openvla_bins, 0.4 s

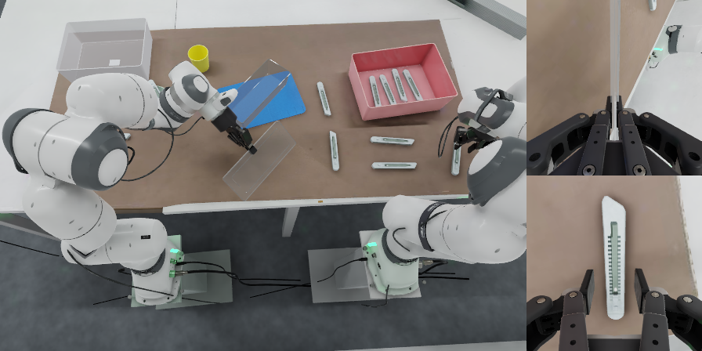R 681 -94 1074, 1 38 92, 95 28 -12, 41. L -37 -85 1064, 64 69 35, 45 5 -89, 8. Camera 1026, -2 -37 -93

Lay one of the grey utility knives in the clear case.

128 132 137 128 129 128 120 128 127 128 128 128 128 0
